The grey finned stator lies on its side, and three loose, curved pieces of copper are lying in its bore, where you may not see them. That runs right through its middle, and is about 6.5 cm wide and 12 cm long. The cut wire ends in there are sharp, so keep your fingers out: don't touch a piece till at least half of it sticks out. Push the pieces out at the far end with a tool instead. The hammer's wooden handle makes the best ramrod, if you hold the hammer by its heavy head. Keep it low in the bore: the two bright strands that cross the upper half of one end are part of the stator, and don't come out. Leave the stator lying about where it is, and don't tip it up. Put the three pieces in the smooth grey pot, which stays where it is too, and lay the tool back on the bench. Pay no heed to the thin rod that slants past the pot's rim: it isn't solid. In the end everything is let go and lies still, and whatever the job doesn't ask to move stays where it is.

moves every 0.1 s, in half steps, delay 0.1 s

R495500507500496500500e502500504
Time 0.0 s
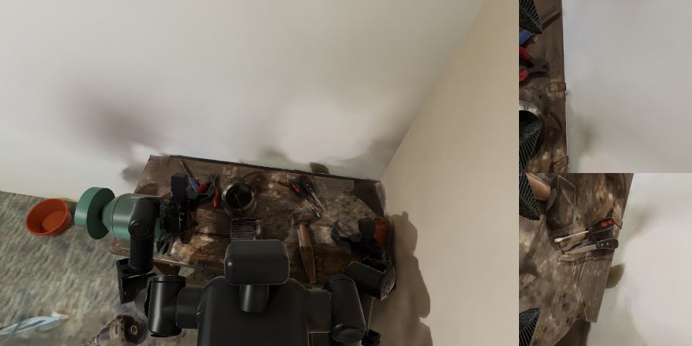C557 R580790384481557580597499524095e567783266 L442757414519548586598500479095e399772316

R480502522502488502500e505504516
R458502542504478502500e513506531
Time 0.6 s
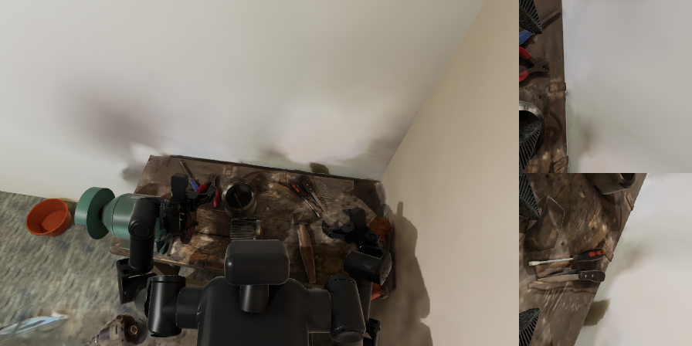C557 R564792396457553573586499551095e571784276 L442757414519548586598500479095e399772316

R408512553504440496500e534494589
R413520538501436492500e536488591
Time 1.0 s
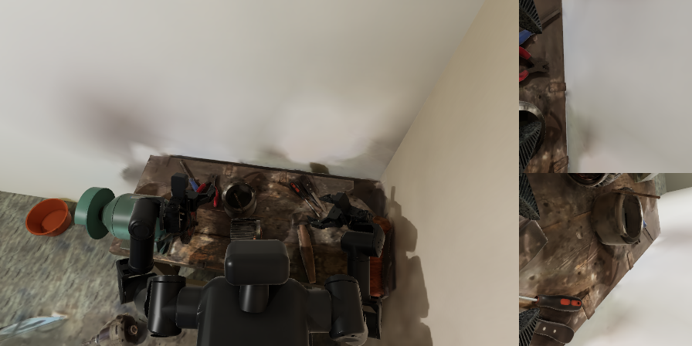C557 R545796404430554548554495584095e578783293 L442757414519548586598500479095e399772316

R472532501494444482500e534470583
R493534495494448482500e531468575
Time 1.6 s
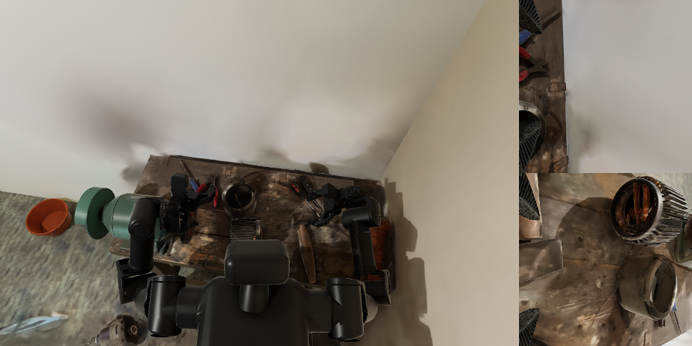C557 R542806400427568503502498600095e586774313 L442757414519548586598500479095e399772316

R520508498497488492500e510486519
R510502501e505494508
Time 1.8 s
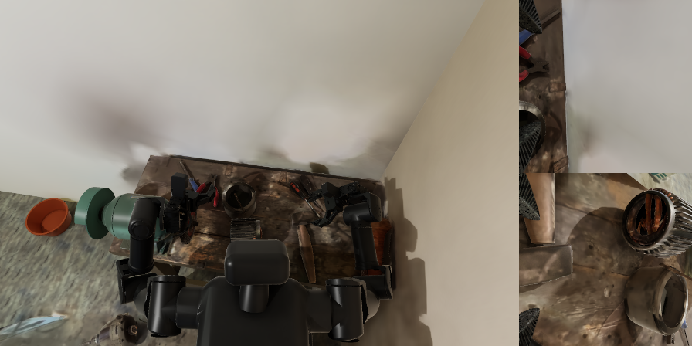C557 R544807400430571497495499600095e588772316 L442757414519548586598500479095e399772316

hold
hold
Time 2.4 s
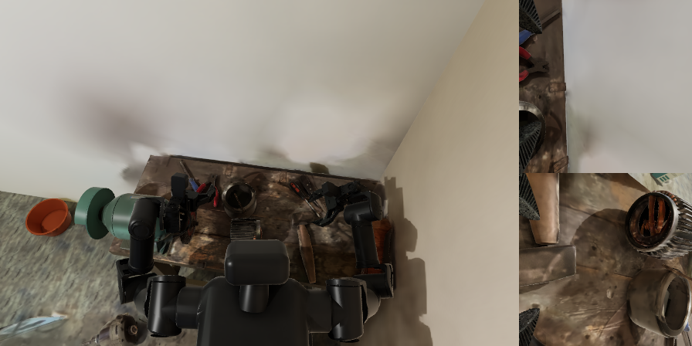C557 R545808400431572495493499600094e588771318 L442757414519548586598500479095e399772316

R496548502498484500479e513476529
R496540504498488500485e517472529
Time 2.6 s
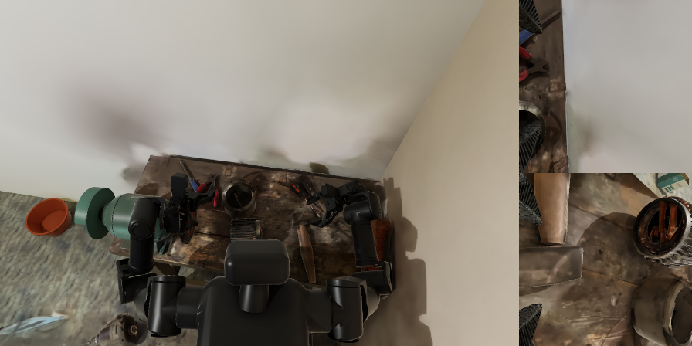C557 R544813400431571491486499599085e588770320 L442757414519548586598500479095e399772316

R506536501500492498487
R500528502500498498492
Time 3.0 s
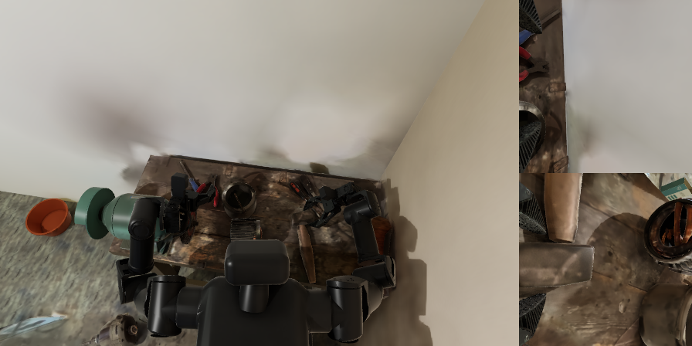C557 R545819400432572487482500598066e590767323 L442757414519548586598500479095e399772316

R498500500500500500460e512490501
R504500500500500498460
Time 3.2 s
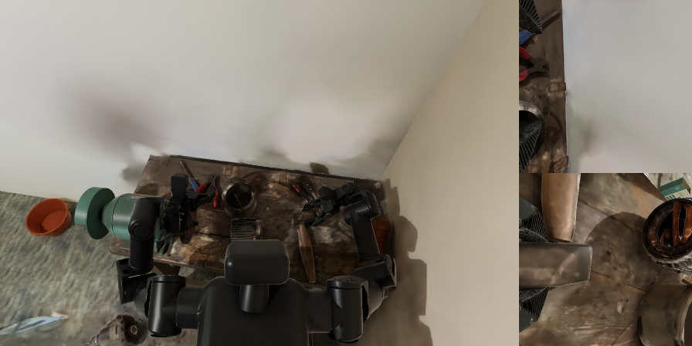C557 R544820400431571487482500598047e590767323 L442757414519548586598500479095e399772316

R504500500500500500460
R502500500500500500460
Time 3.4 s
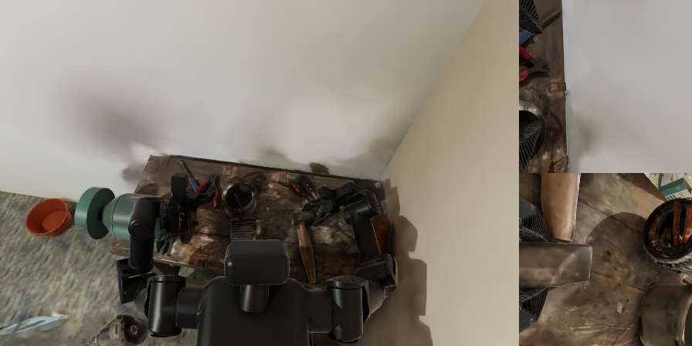C557 R544820400431572487482500598047e591766323 L442757414519548586598500479095e399772316

R498488502
R494474503
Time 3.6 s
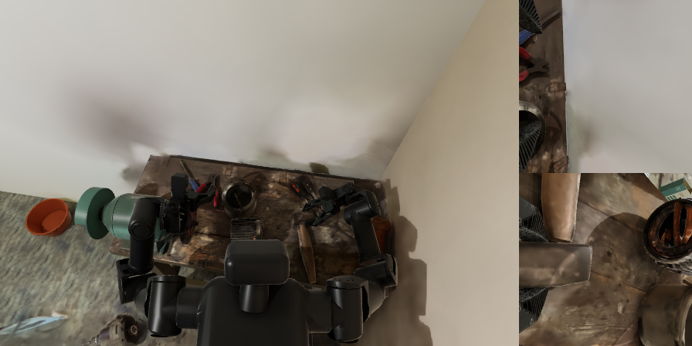C557 R544820400432572487482500598047e591766323 L442757414519548586598500479095e399772316

R492464503
R487456507e530474503
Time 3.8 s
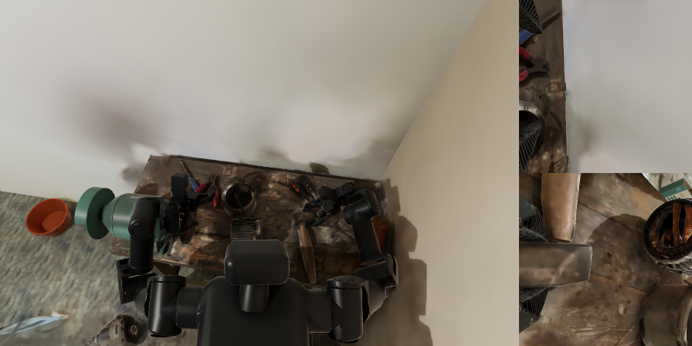C557 R544818399432572486482502598047e591766323 L442757414519548586598500479095e399772316

R491468507e528476503
R501480506
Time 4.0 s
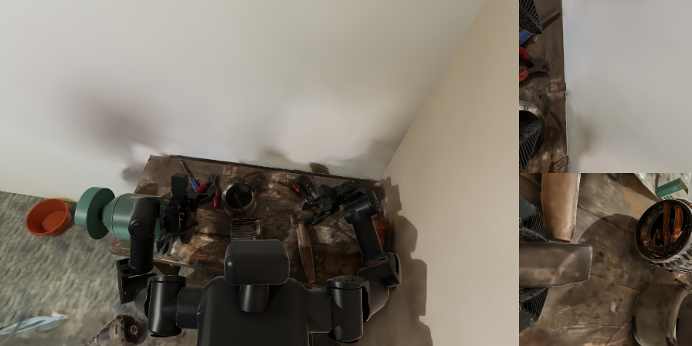C557 R543816399432572487482501598047e593764322 L442757414519548586598500479095e399772316

R497486506
R493486507
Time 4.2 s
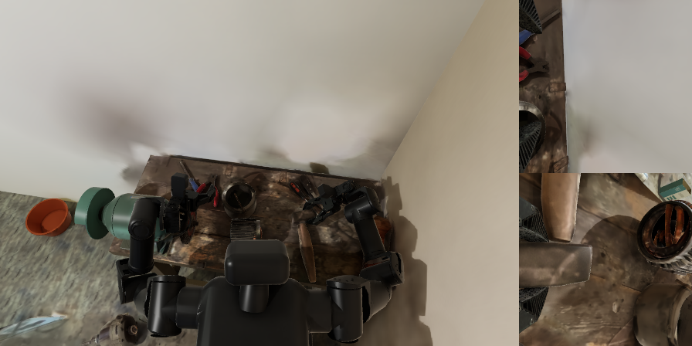C557 R544815399432572487482501598047e595763322 L442757414519548586598500479095e399772316

R493486507
R493486507
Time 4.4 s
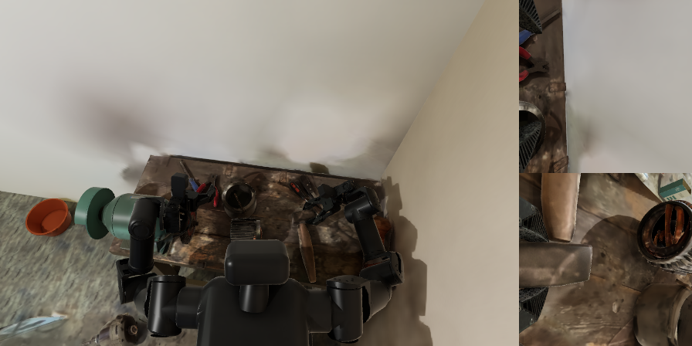C557 R544815399432572487482501598047e595763323 L442757414519548586598500479095e399772316

R494488505
R496492504
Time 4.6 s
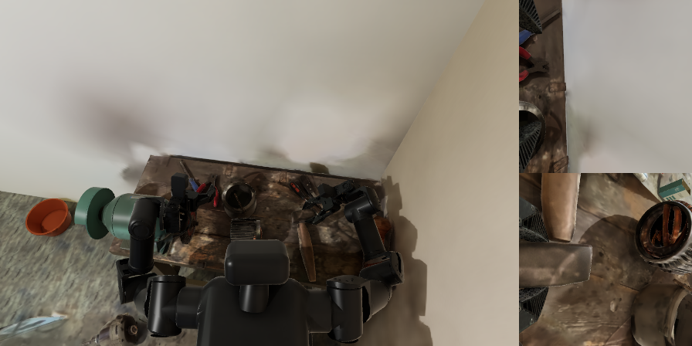C557 R543814400432572487482501598047e595763323 L442757414519548586598500479095e399772316

R498496502
R498496502
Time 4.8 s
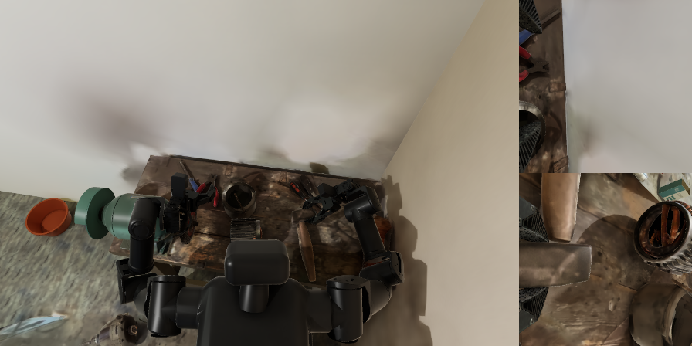C557 R543814400432572487482500598047e595763323 L442757414519548586598500479095e399772316

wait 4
R496500500e498504498
R484500499500506504490e495512488
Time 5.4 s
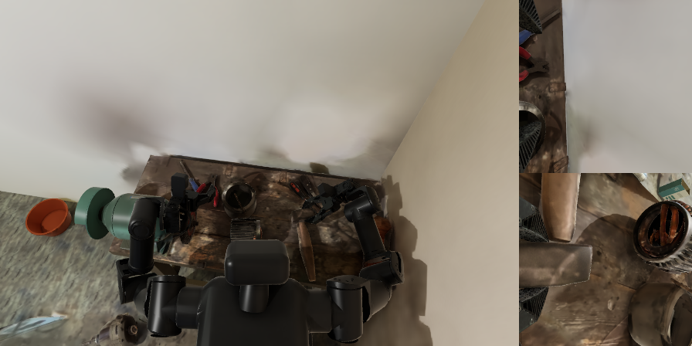C557 R543814400431572487482500598047e595763323 L442757414519548586598500479095e399772316

R468500497501514508490e491524473
R455502492501520510490e486536459
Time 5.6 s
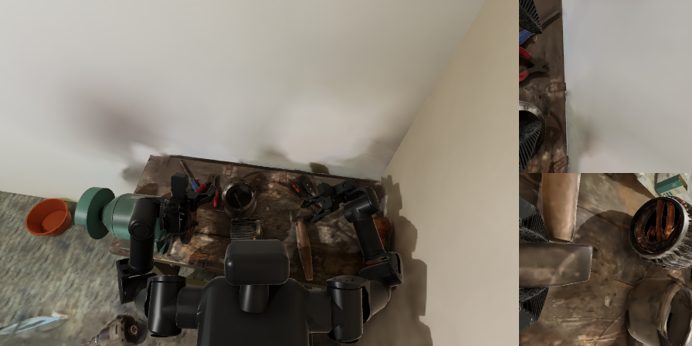C557 R540813401430570490485499599047e594765321 L442757414519548586598500479095e399772316

R453502490501526512490e481542446
R459498488501532514490e478546432
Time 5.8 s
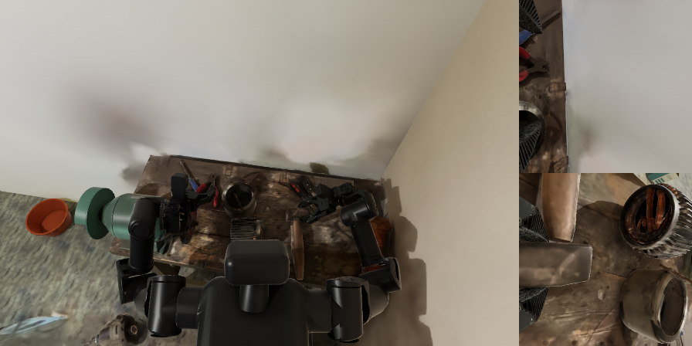C557 R536812401427568497494498600047e593768317 L442757414519548586598500479095e399772316

R475494486501540512490e474548418
R494492482499546512490e471546406
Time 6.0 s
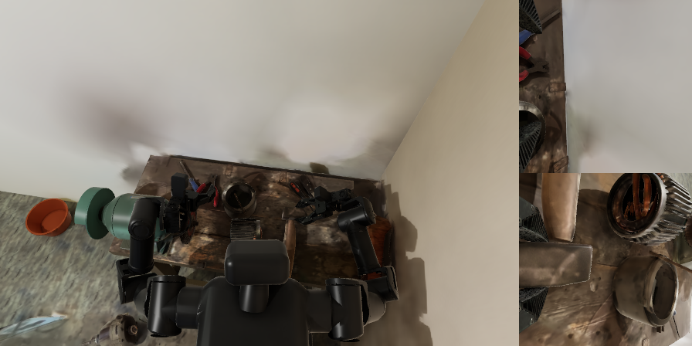C557 R533811401424564508508497600047e590773310 L442757414519548586598500479095e399772316

R518490478499552510490e470540396
R546494472499558506490e470532390
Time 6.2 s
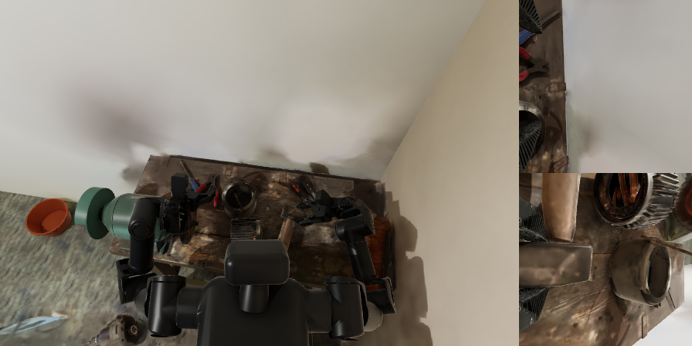C557 R534809400425561526531498595047e587778299 L442757414519548586598500479095e399772316

R571494461496560502490e469522386
R590498450494558499490e470512388
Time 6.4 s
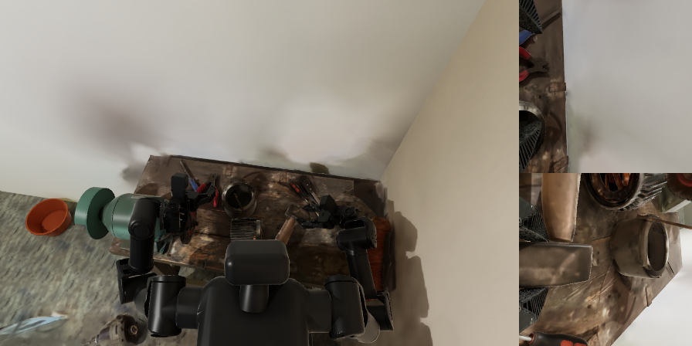C557 R539808399430560538547499588047e585780291 L442757414519548586598500479095e399772316

R599496443495556494490e472502392
R602496434495554490490e473494398
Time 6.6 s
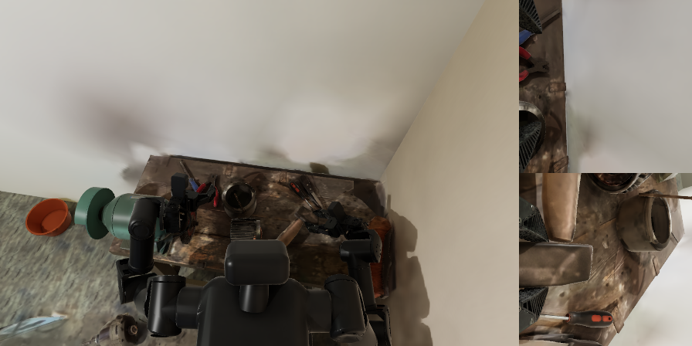C557 R549807395440562551565500576047e582781280 L442757414519548586598500479095e399772316

R596496431493546489490e476490410
R582496434493538491490e479486428
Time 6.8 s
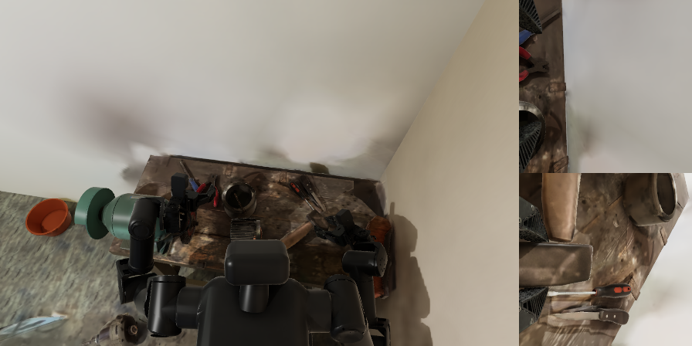C557 R560807389453564560578499562047e579780271 L442757414519548586598500479095e399772316

R562494448495528490490e485488445
R535496467497516492490e491490465
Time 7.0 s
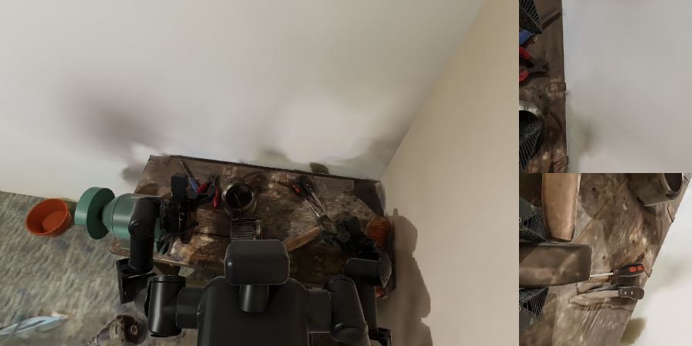C557 R569806383463567564586498552047e577779265 L442757414519548586598500479095e399772316

R511498485e497496484
R499500494
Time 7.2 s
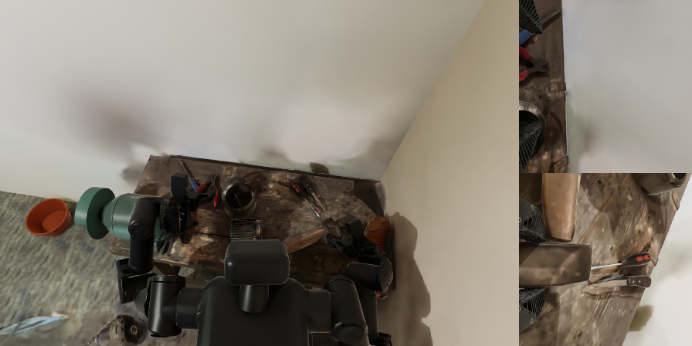C557 R572806380467568565588497547047e576778262 L442757414519548586598500479095e399772316

hold
hold
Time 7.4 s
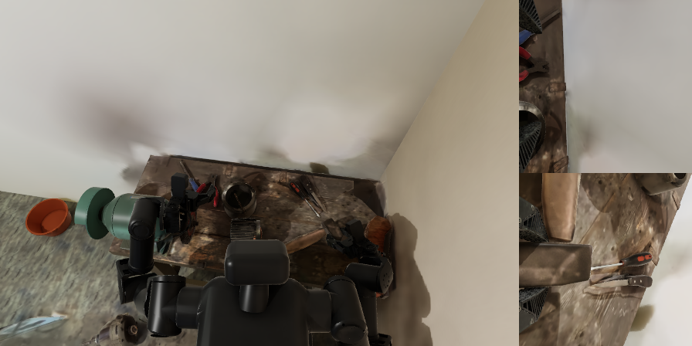C557 R572806380467568565588497547047e576778261 L442757414519548586598500479095e399772316

hold
R498498502e500500498
R498496504502504500490e500498496
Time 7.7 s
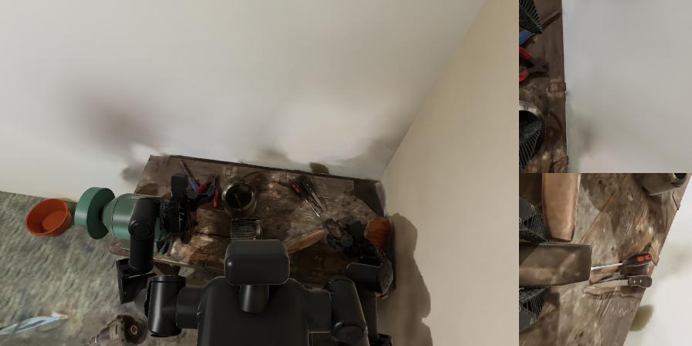C557 R572806380468568565588497547047e576778261 L442757414519548586598500479095e399772316

R499494508504508502490e499496492
R501494508506512501490e499496488
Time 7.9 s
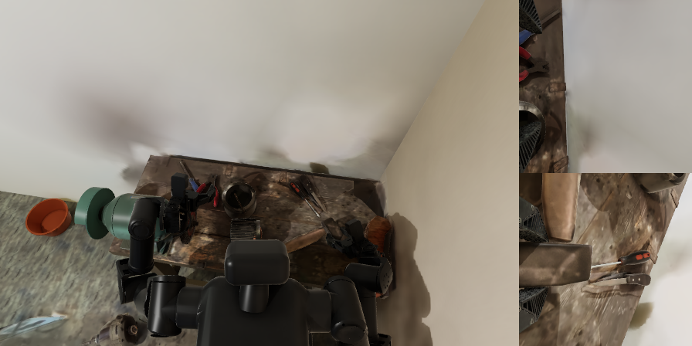C557 R571805381469567567589496545047e576778261 L442757414519548586598500479095e399772316

R503496508506518501490e499494484
R502496504504520502490e498494482
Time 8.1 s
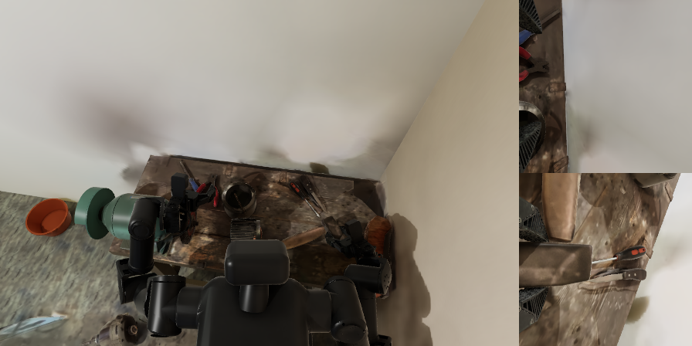C557 R571805382472566570591496540047e576778260 L442757414519548586598500479095e399772316

R500498498504520502490e498492482
R501498494502520500490e496492480
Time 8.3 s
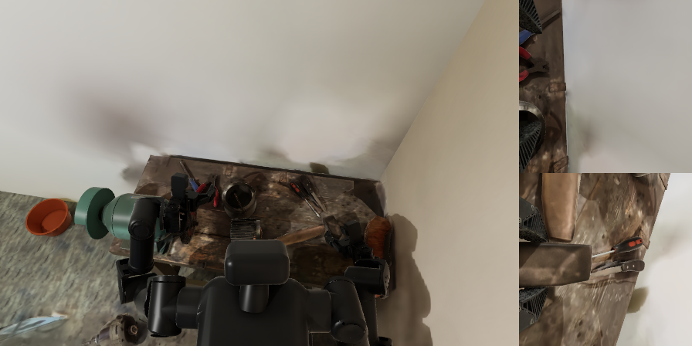C557 R572805382477564573594496533047e576777258 L442757414519548586598500479095e399772316

R503502486498522500490e496492482
R501502484498520498490e498492482
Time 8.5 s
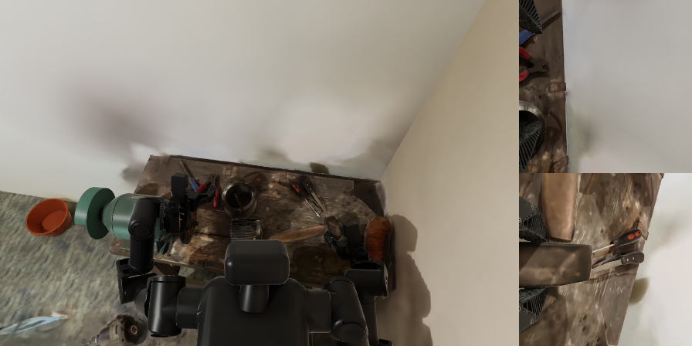C557 R572805381483564575597497525047e576776256 L442757414519548586598500479095e399772316

R498502480498518496490e496490480
R498504478498516496490e496490480
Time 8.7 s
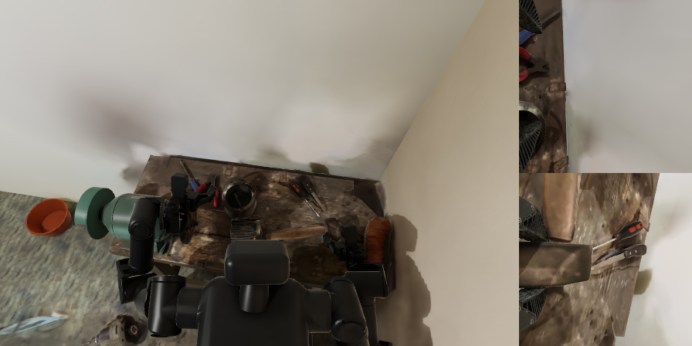C557 R572805379489565575598496518047e575776255 L442757414519548586598500479095e399772316

R496504476498512496490e496492482
R496504478496510496490e499494486
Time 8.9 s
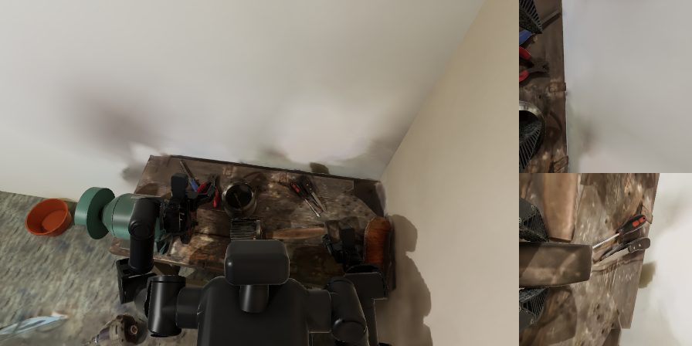C557 R571806377495566575599495512047e575775253 L442757414519548586598500479095e399772316

R498502482496508496490e499496492
R499498492e499496494
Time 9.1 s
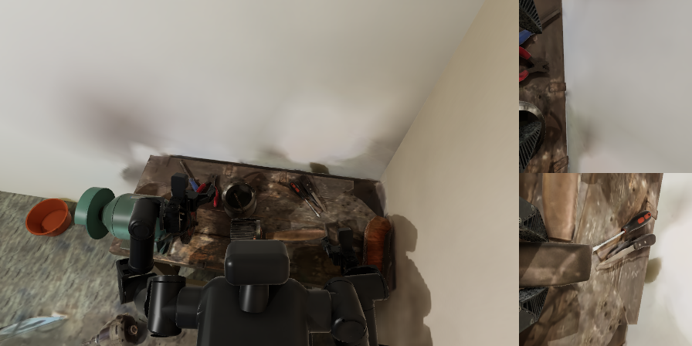C557 R571807375497568573599494509047e575774252 L442757414519548586598500479095e399772316

R504496500e500498496
R502496502
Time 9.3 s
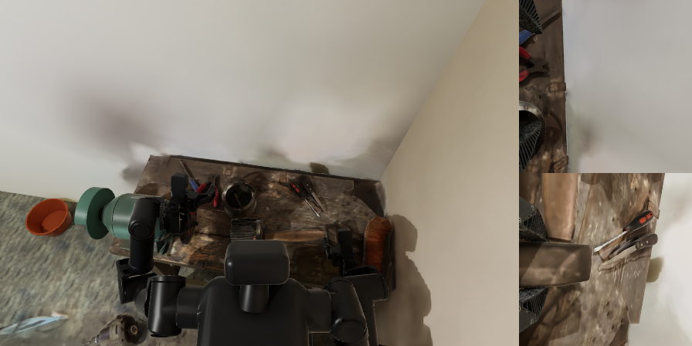C557 R571807374498568573599494508047e575774251 L442757414519548586598500479095e399772316

R500496502
R500496502
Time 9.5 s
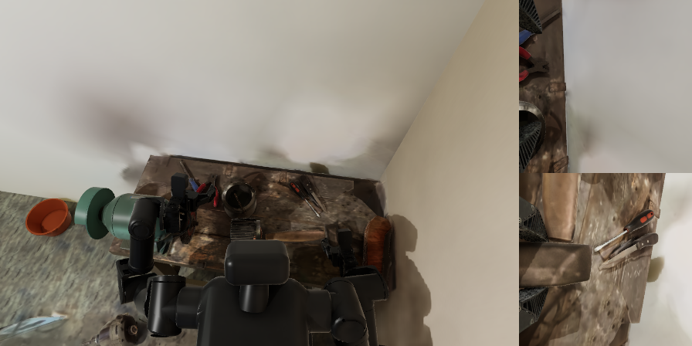C557 R571807374498568573599494508047e575774251 L442757414519548586598500479095e399772316

R500496504
R500496504
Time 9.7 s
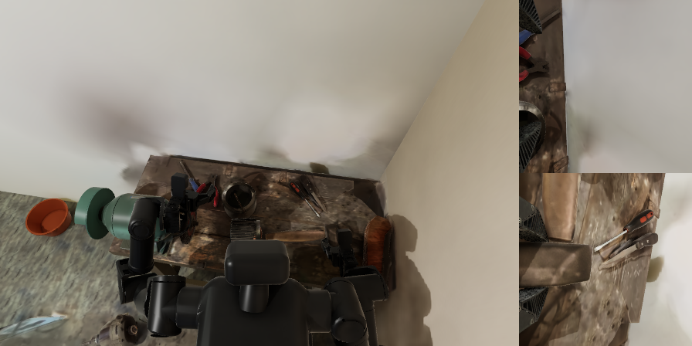C557 R571807374498568573599493508047e575774251 L442757414519548586598500479095e399772316

R500496502
hold
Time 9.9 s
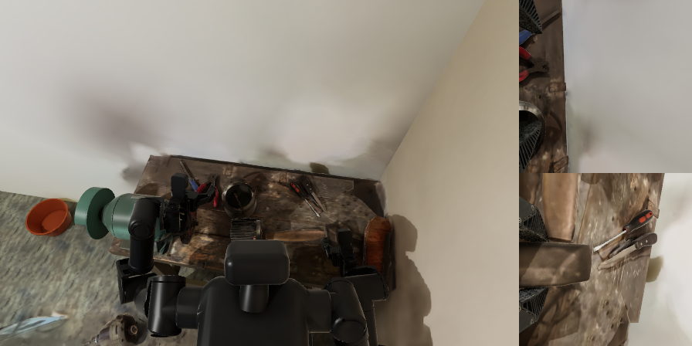C557 R571807374498568573599493508047e575774251 L442757414519548586598500479095e399772316

hold
hold
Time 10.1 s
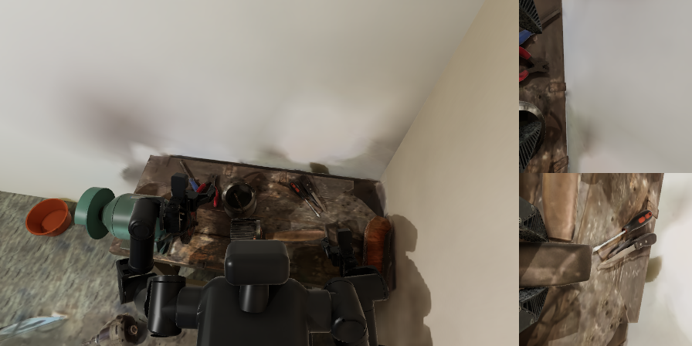C557 R571806374498568573599493508047e575774251 L442757414519548586598500479095e399772316

hold
R486500499
R470498501
R458500500
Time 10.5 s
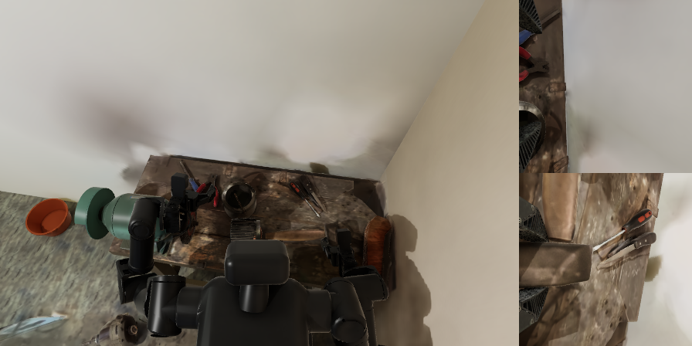C557 R570806374499568574599493508047e574774251 L442757414519548586598500479095e399772316

R456498502
R460498500e509500505
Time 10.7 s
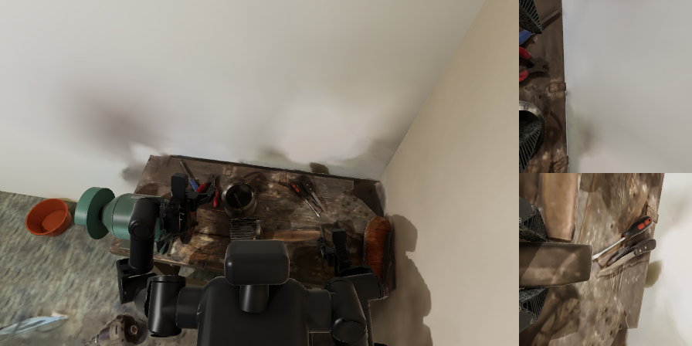C557 R565806374499568574599493508047e573775252 L442757414519548586598500479095e399772316

R458500498e512498505
R466500501
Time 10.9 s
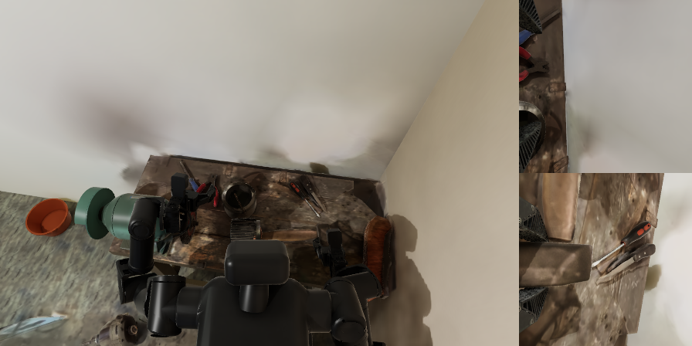C557 R562806374499568574599493508047e573775253 L442757414519548586598500479095e399772316

R468502499
R476500500
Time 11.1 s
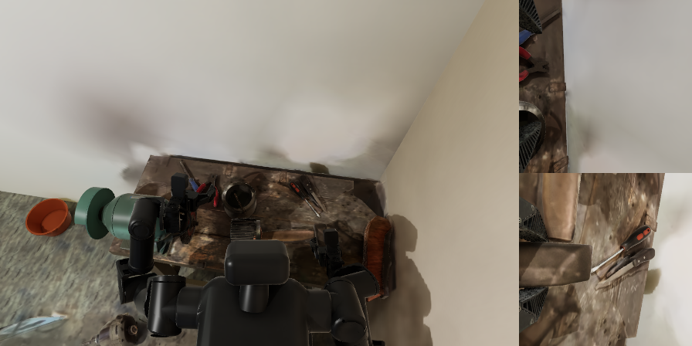C557 R559806374499568574599493508047e573776253 L442757414519548586598500479095e399772316

R488500499e510496501
Re514496501
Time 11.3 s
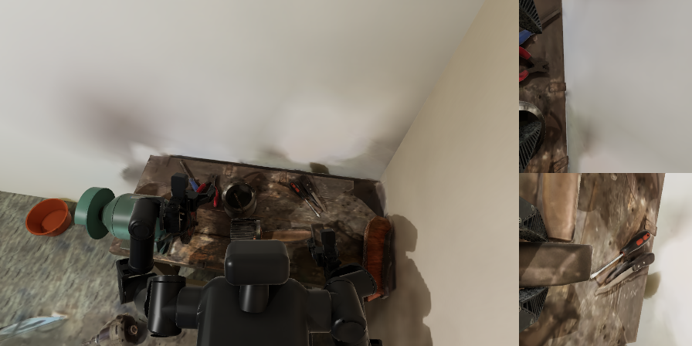C557 R557806374499568574599493508047e572776254 L442757414519548586598500479095e399772316

hold
R504506500
